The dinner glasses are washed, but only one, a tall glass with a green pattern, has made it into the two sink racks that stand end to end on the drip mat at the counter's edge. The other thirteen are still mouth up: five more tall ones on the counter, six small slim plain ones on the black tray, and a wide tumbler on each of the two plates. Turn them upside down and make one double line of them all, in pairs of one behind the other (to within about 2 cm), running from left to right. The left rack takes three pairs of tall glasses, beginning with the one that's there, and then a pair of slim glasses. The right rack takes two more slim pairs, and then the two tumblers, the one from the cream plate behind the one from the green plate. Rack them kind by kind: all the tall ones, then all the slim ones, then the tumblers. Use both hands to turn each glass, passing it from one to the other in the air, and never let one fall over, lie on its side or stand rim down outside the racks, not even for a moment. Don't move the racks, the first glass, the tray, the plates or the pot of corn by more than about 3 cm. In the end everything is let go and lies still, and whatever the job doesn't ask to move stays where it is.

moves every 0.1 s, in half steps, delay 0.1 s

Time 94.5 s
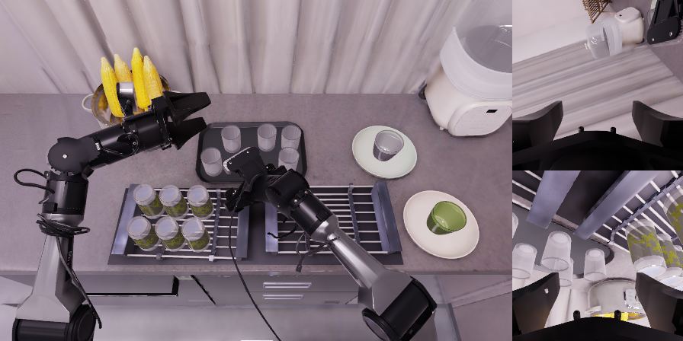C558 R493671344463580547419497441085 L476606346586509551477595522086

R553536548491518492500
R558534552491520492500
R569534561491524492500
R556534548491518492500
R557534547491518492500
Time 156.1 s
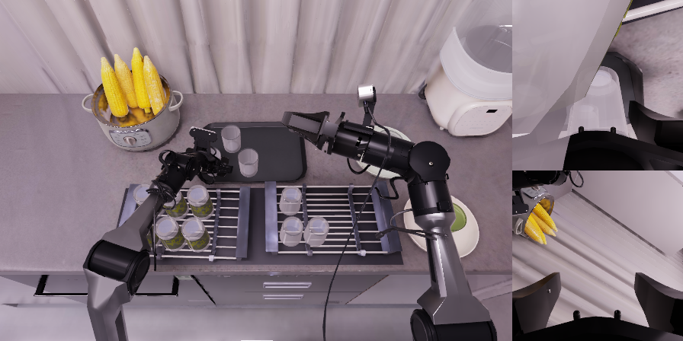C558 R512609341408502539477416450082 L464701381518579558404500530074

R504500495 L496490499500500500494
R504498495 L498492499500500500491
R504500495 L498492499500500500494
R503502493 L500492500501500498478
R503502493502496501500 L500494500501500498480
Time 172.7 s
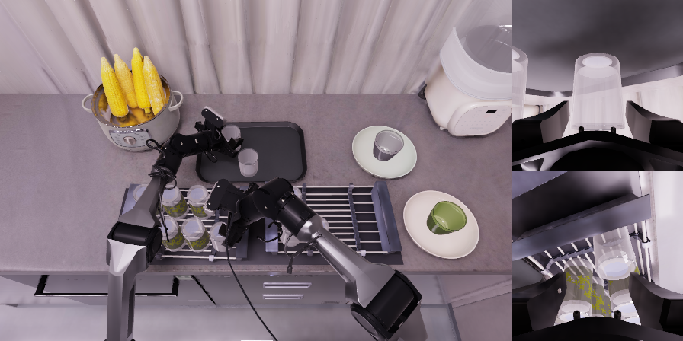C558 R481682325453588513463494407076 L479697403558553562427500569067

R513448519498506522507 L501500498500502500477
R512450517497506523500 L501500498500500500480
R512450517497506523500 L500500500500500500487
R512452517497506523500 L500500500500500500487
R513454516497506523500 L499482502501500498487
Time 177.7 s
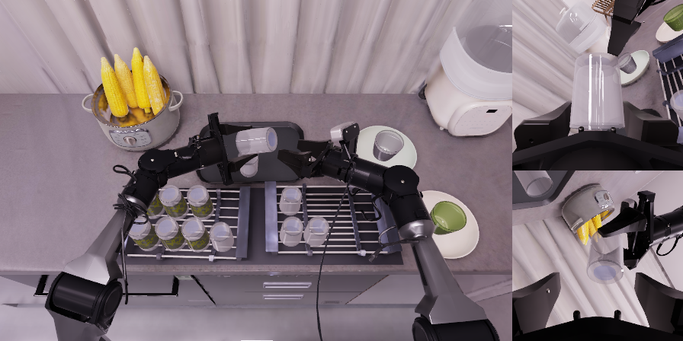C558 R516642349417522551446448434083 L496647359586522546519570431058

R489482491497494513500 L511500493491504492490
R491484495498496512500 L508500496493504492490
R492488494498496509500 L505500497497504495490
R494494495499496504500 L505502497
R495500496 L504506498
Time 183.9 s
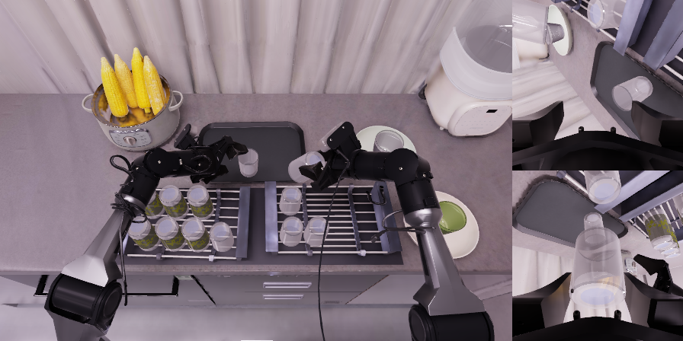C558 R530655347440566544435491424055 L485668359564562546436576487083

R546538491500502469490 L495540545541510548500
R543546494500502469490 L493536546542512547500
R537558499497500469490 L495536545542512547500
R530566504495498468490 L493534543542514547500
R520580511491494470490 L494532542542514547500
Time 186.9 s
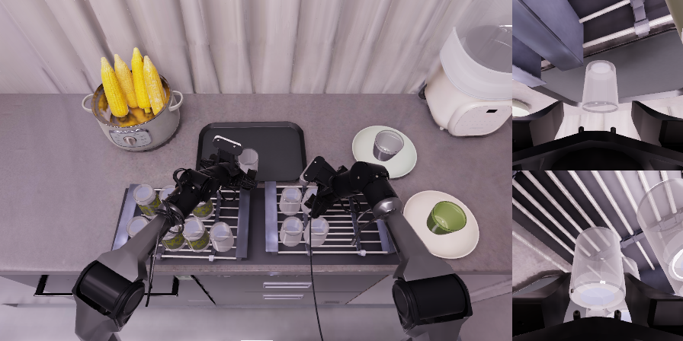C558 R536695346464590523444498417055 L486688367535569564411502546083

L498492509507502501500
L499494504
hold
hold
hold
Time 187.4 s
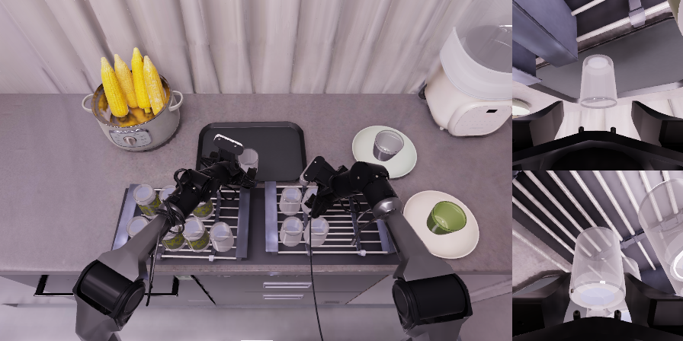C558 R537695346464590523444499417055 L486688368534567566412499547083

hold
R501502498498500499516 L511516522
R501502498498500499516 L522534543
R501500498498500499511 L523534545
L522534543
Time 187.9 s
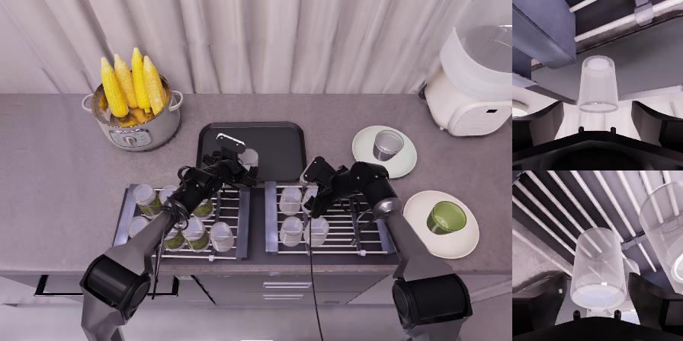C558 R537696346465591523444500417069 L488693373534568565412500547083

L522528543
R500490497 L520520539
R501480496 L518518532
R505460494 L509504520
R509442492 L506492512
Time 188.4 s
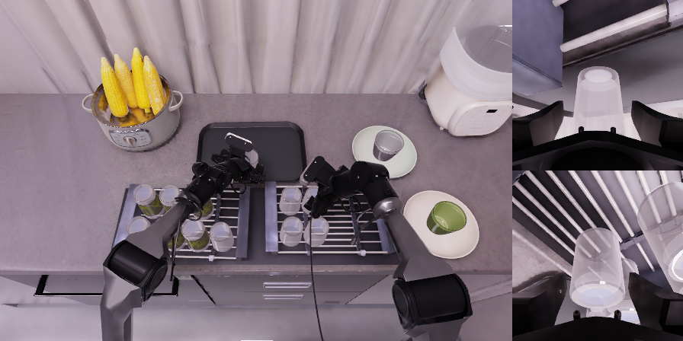C558 R537694346465591522444499417069 L491702379534569564412500547083

R506438492502502504500 L503482505504500498495
R502442494502504507500 L502478504504498498495
R496452499502506510500 L502478504504498498491
R489458501501506514500 L502480504504500498494
R482462503503506518500 L502484501504500498492
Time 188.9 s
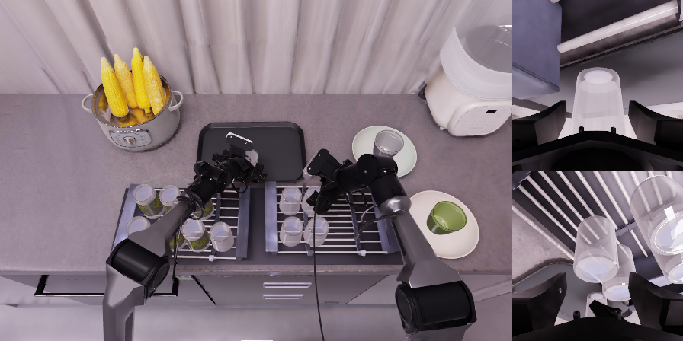C558 R537686345464590523443498418069 L491701379534568565411501546075

R479462504502506520500 L503486500503500500494
R476462504502506520515 L500488500503500500492
R475462505502508523515 L501490498503500500494
R475462505502508523508 L501492498502500501478
R475460505501506524500 L501498498500500500480
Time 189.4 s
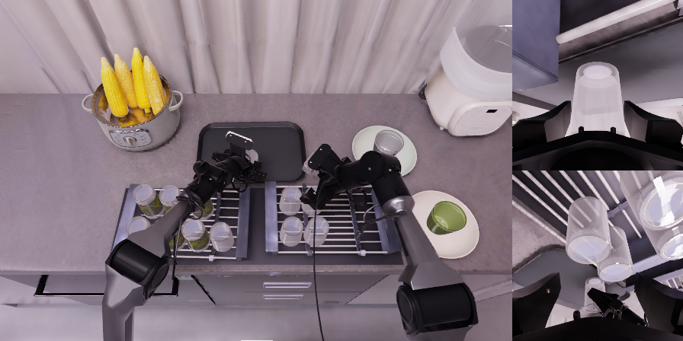C558 R533681345454585525441491420083 L491699380534567566411500546057

R475460505502506523500 L501502498500500500488
R475458505502506523500 L501500498500500500488
R473458504501506524500 L503484500503502500488
R474456507501506524500 L503466503505500497490
R473456504501506524500 L503442503
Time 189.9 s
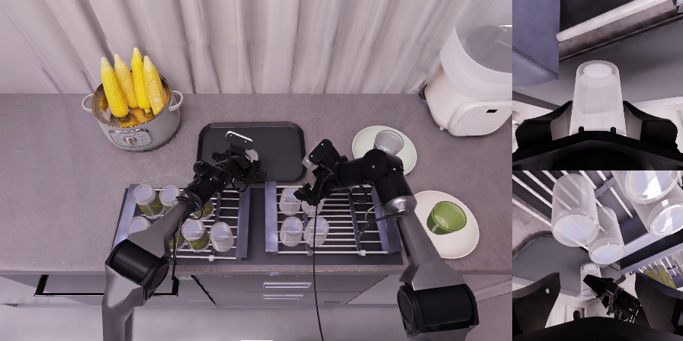C558 R529677346446580526440485422083 L491699380534567566411500546057

R473456504500506526500 L502418501
R473456501500506526500 L500408497502496488490
R475452503500506526500 L499412492497492482490
R473452501500506526500 L496426486491488472490
R473450501500506526500 L494438485486484466490
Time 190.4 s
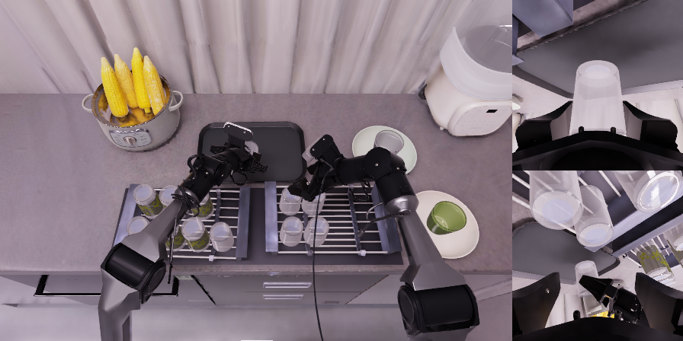C558 R525672347438574527439477424083 L492688379535567566410504544057

R473450501500504526500 L493444484484482459490
R473448501500504526500 L490446484481480456490
R474448500500504526500 L491450482481478454490
R474448497499504527500 L491456480478478454490
R474448497499504527500 L492460478478478454490
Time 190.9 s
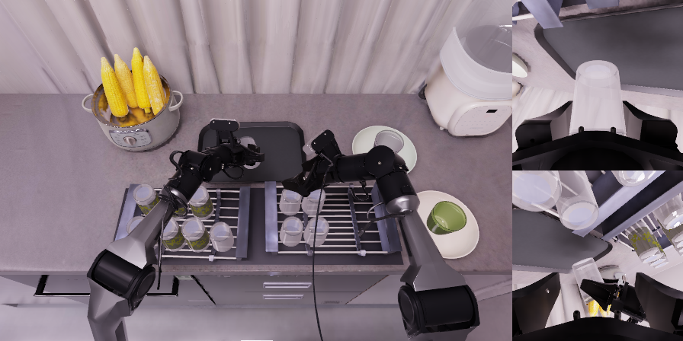C558 R520667347430566527441468426083 L491678375544564563410534528057

R473446496499504527500 L494462479477478453490
R473446496499504527500 L494462479477478453490
R473446496499504527500 L494462479477480453490
R473444496499504527500 L491462480477480453490
R473444496500504528500 L491460480475480451490
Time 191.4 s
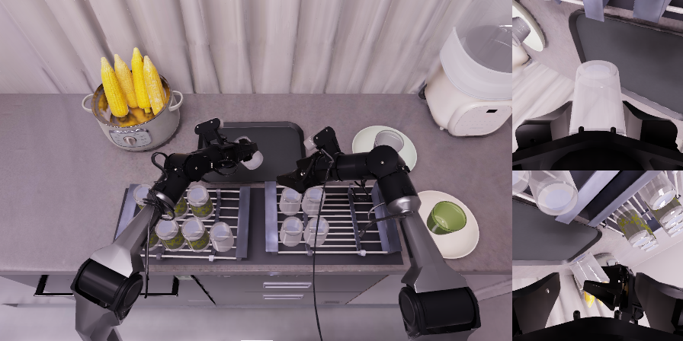C558 R516662346424559527443459429083 L490671370552560561421561508057

R471444494500504528500 L492462481474480453490
R471444494500504528500 L494462479474480453490
R471448492499502527500 L494466479474480453490
R471450492496502527500 L493468477472482452490
R471450492496502527500 L492468478472482452490
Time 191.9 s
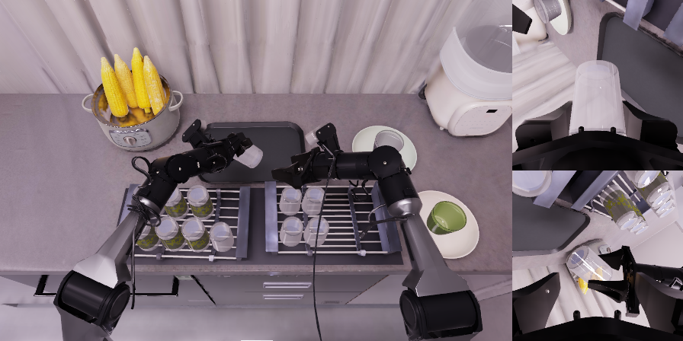C558 R512655346418549529447452430083 L488664365559553560441580488057

R471448492496504527500 L492466481473482450490
R471448492496502527500 L492466481473482450490
R471446492496502527500 L492466481472482449490
R472448490496502527500 L492468481471482450490
R472446490497502529500 L492468481471482450490
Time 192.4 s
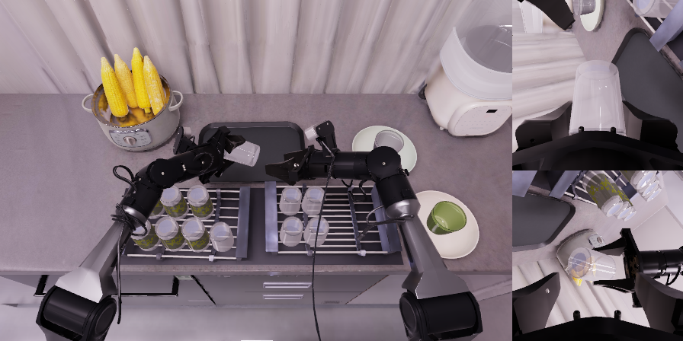C558 R508650345414541529451445433083 L486656360565545562468590469057

R474444491497502529500 L492470481471484450490
R474444491496502527500 L492472481469486449490
R474444491496502527500 L491472480469486449490
R475444490496502527500 L491474480469488449490
R475442490496500527500 L492474481469488449490
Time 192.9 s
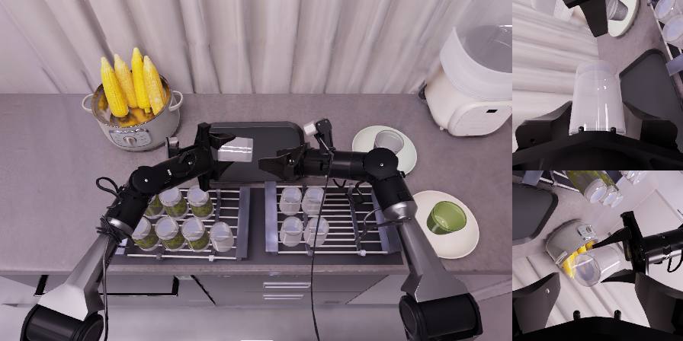C558 R504644344410532530456438435083 L483649356568535565498589454057

R475444490494500529500 L492474481468490448490
R475444490494500529500 L494476479468490448490
R474442491496500527500 L494476479468492448490
R474444491496500527500 L495476478468492448490
R474444491496500527500 L495476478469494446490
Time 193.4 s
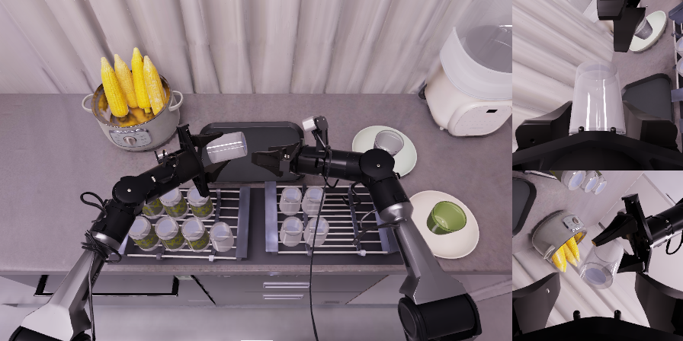C558 R500639344408524530462432437083 L480642352569526568525580445057

R474442491496500527500 L496476476467494445490
R474442491496500527500 L499476476467496445490
R482452493497500523500 L505486484474500459490
R489458494499500517500 L511498493481506472490
R495466493499498514500 L516510500485508483490
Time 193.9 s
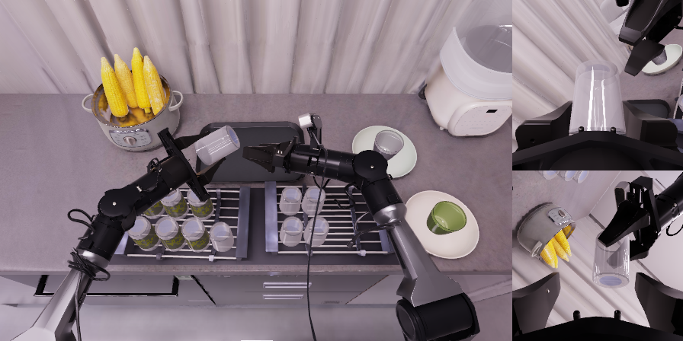C558 R495635344406515532468427440083 L476635347568515572550563440057

R495468493500498513500 L517516501487510487490
R496470492501498511500 L517516501487510487490
R496470492501498511500 L520514501489510488490
R498474493502498510500 L518514499490510490490
R498480493502498507500 L516514500492510494490
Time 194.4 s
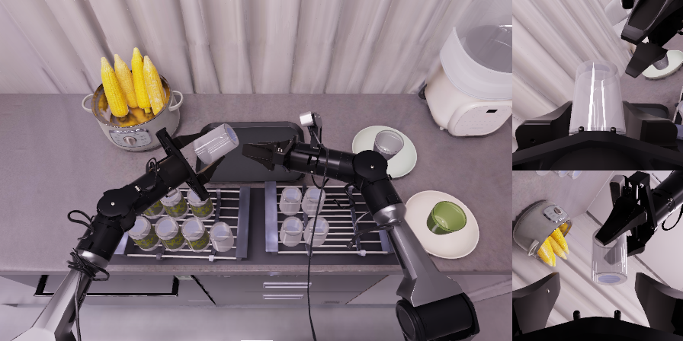C558 R495632344406512532471425441084 L477635348569514571552558438057

R499486494 L511510499495508496490
R500494497 L506504499
hold
hold
hold
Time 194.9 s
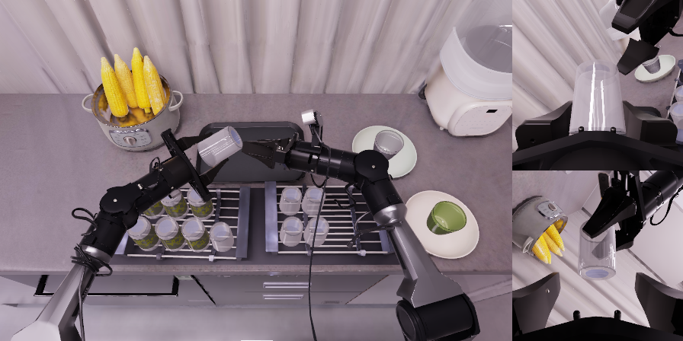C558 R495631343406510532472425440084 L478637348571515568551556434057

R471502510
R444502519
R433506525
R436518531
R452526531495502496500
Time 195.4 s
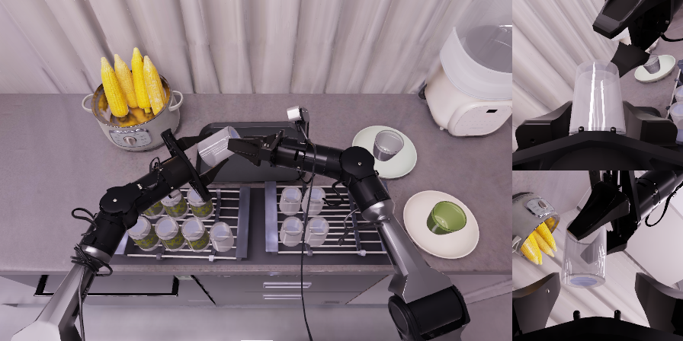C558 R485629345405508530474426438084 L478637348571515569551556435057

R464524525
R479520516
R491514514
R498512512
R501510508
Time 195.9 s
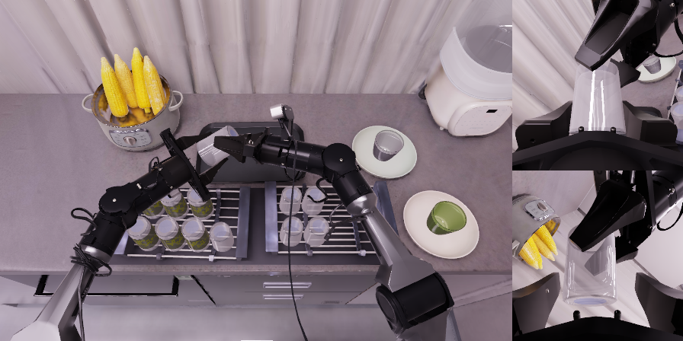C558 R481631347405509530474426439084 L478636348571515569551556435057

R501510508497502497484
R501510508497502497484
R501510506498502499492
R502506504
R500504503
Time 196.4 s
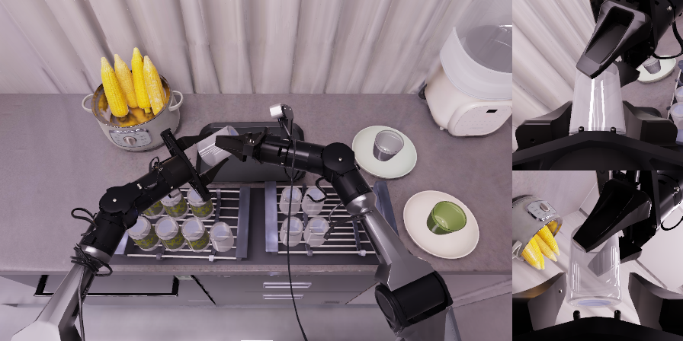C558 R481632348405509531473425439069 L478636348571515569551556435057

R502504501
R500504500500500500472
R500504500500500500472
R498502499500500500484
R500500497500500500486
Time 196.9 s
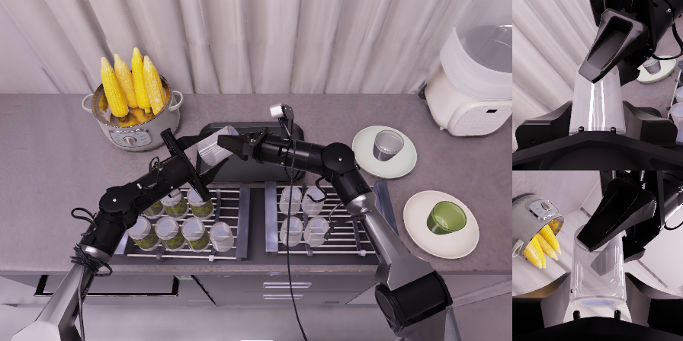C558 R481632348406510531472426439055 L478636348571515568551556435057

R500500497500500500486
R498500499500500500486
L500508500499500502528
L500514500497500503528
R501490496 L498512499497500503520
R504474495503500505490 L498512499
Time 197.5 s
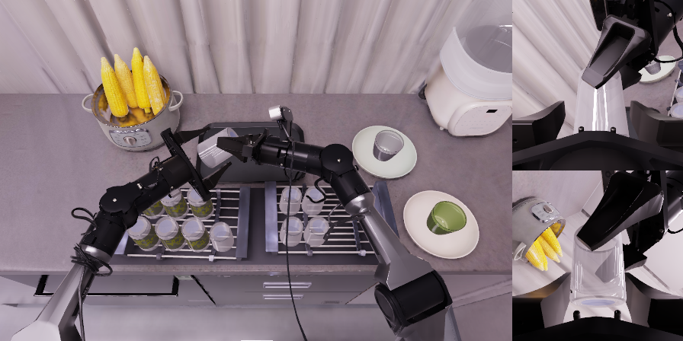C558 R480634348406511531472425440055 L478636348571515568551556435083

R504472495503500505490 L484512487
R504472495503500505490 L472510477
R500478497507500501490 L453510459
R498482499513498497490 L439512448495498503500
R498482499513498497490 L449516458493498505500
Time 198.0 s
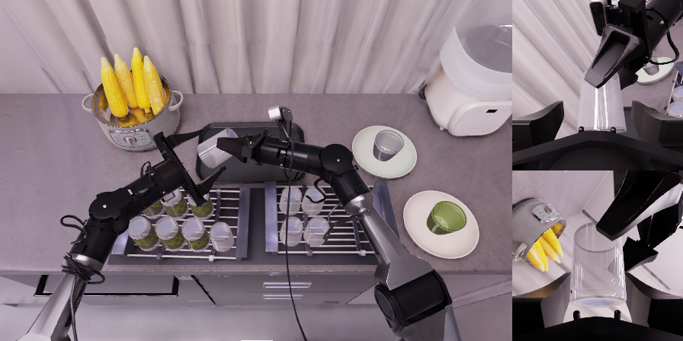C558 R480634348406512531471426439055 L473634342572513568551556435083

R494492498515494491490 L462518464498502509500
R491502495519492487490 L474522469504504514500
R490512490524488480490 L481524472512506520500
R489516486525486476490 L489522476518506525500
R490518484527484473490 L498522480523508529500
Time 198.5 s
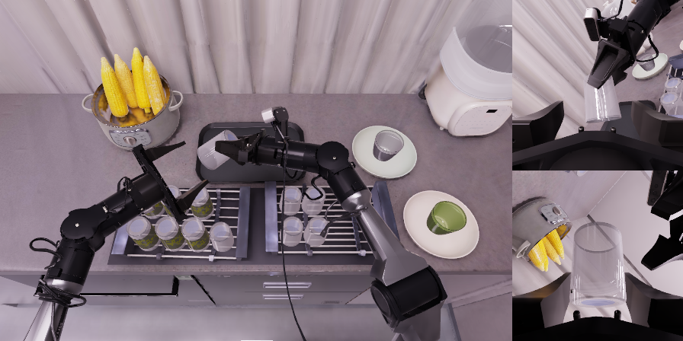C558 R479639348406519527467436430055 L467632334573513567545565439083

R491520482527484473490 L503524484524508530500
R494520485528484471490 L507524488526510531500
R496522486528484471490 L512526489529510531500
R497524485528484471490 L516526487529512531500
R499526486528484471490 L519524487530512532500
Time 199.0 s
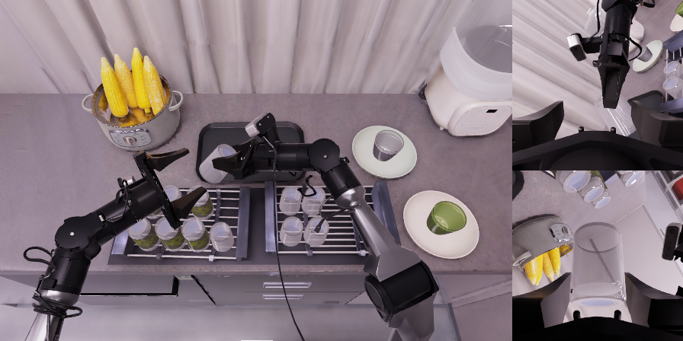C558 R478647345409536519465456417055 L469631329575513564525585454083

R499528489527484470490 L520522485530514530500
R499530492528484469490 L521522486530514530500
R501534493528484469490 L523524485530514530500
R499538494528484469490 L524524483530514530500
R496544499526484467490 L525526482530516530500
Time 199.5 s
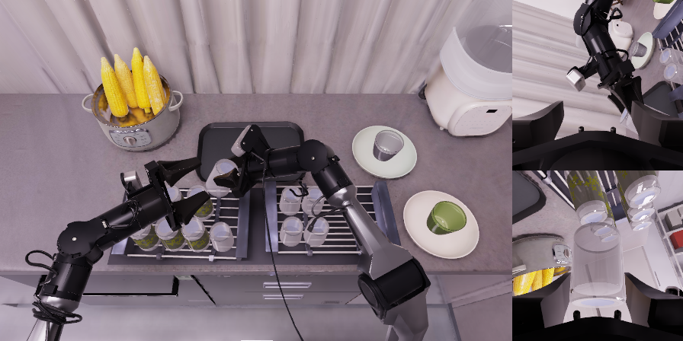C558 R478657342416553513470475408055 L473630324579512560505596473083

R492548504526484467490 L526528480530516530500
R490558510525486469490 L526532480530516530500
R487566513524486470490 L526534480529516528500
R490546515519492480490 L520534488521510522500
R489546520517494485490 L519534490518510519500
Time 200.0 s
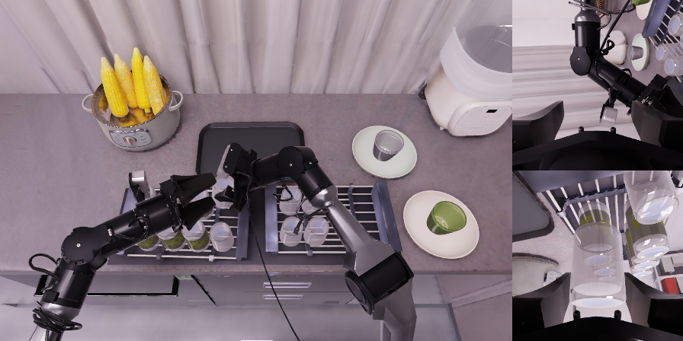C558 R476674340430571508482493402055 L479630317585513552485599500083

R490548522516496487490 L520536488516508518500
R489556527516496487490 L523536488518508519500
R493540525512500492490 L515536497510506516500
R498538522511502496490 L513536497513504516500
R501530518510504500490 L514536496515504517500
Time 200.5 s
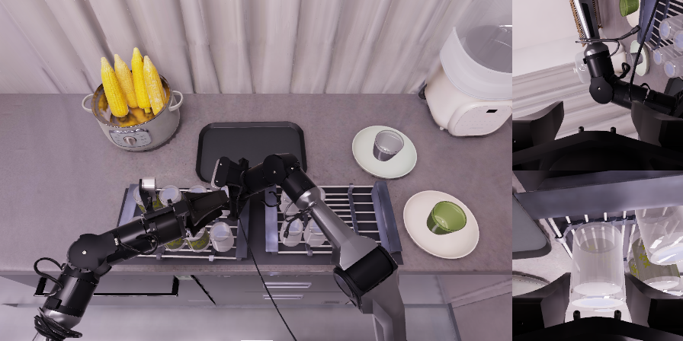C558 R474686341436577506487498401055 L483632311587514546477596515083

R501526518510506503490 L518536491516506518500
R499512517509506505490 L513534500511502514500
R499504514507504503490 L510536503509500515500
R498500512506504502490 L509536505507500513500
R498500512506504502490 L509536505507500513500
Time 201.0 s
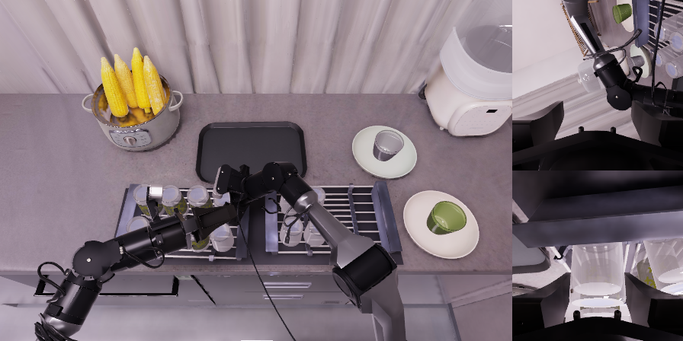C558 R475694341437577507487499401055 L487633306589515542471591528083

R498502512504504501490 L508534506507500511500
R498502512 L507534508507498511500
R500500510503502503490 L505534509507498511500
R500500510 L505532509505498509500
R501500508 L504534514502496510500
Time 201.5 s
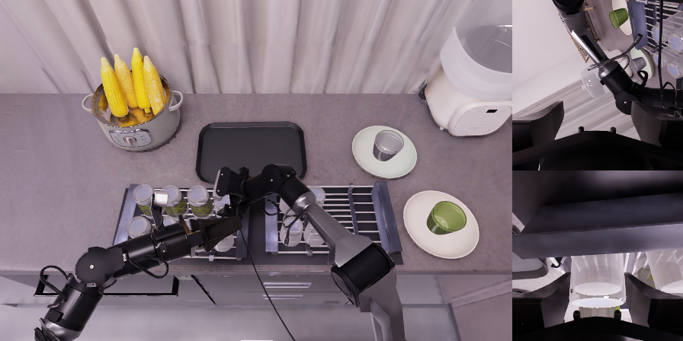C558 R474696341437577506488498401055 L488633303590515540469588536083

R502500510 L502532517498496509500
R505500509 L500532523497494507500
R505498509 L500532523495494506500
R505500509 L500530523496494505500
R507500508 L500528523496494505500
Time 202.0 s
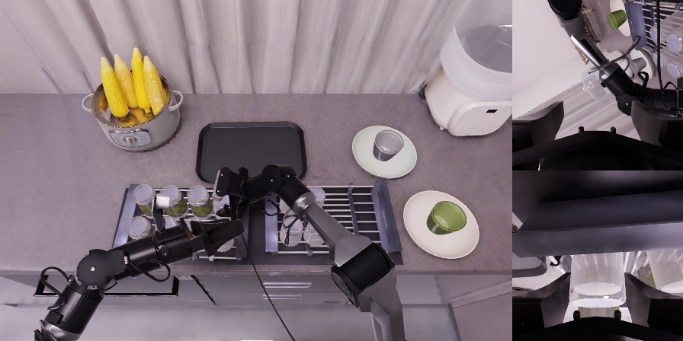C558 R473696341436576507488499401055 L489634302590516540467587538083

R507500508 L499526520496494505500
R507500508 L500520516
R505500507 L500514510
R505500504 L501506506
R505500504 L500502500
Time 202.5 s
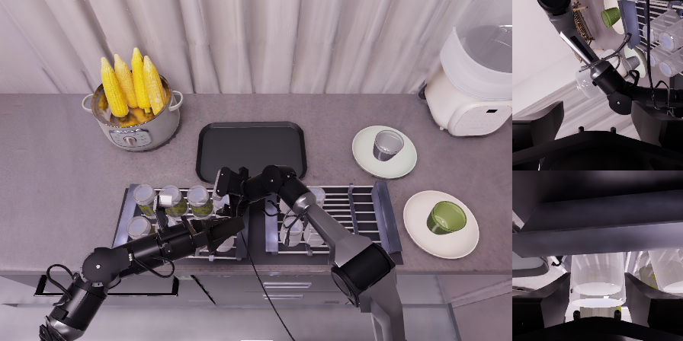C558 R473696342436576508487499401055 L489637305589519542465587535083

R505500504
R503500503
R503500503
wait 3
R500500500500500497516
R500500500501500498516
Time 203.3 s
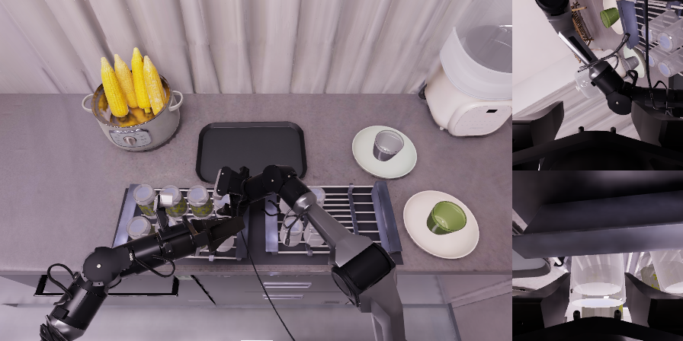C558 R474696342436577508486499401058 L489638305589519542465587535083

R500498500500500500511
R495496496
R495496496
R495496496
R498486496
R503478497 L499498502
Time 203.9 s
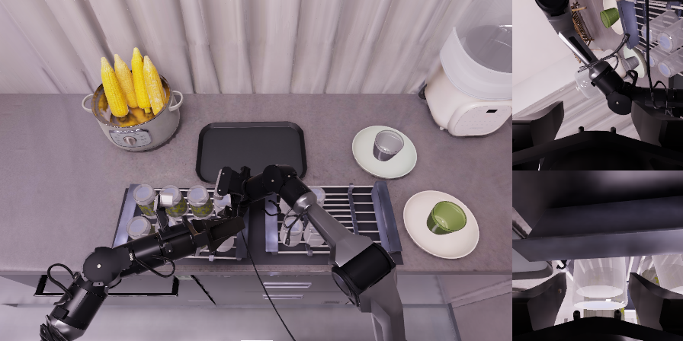C558 R475697343437577509486500401069 L489638305589519542465587535083

R512460494
R518440494 L496498502
R533434504498510499500 L496498502
R543436514498518496500 L496498502
R554448526495530493500 L497500500
